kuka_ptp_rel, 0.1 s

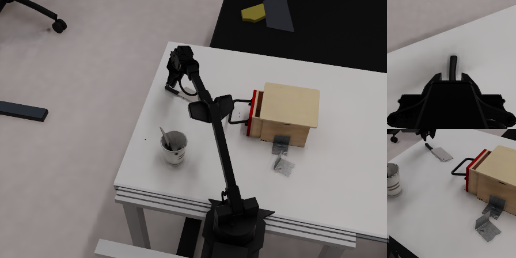R joints 28 55 -48 13 71 -45, 453 262 62, 11 28 -96, 93 -36 0, 28. Camera -529 -17 1118, 60 13 -79, 21 -98 -1

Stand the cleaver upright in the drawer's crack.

PTP_REL {A1 -0.03, A2 1.15, A3 -1.58, A4 -0.68, A5 0.61, A6 0.60}
GRIP(34.0)
